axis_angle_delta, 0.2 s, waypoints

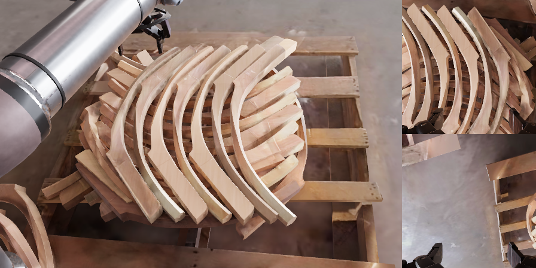R 372 -362 642, 47 0 -88, -2 100 -2, 87. L 566 448 498, 0 0 -100, -40 92 0, 88. Camera 6 13 1077, 53 28 -80, 39 -92 -7

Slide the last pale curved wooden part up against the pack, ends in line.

right gripper: 8.7
left position: -0.1 0.1 -0.4; rotation: -0.39 -0.89 -0.25 0.1; gripper: 8.7
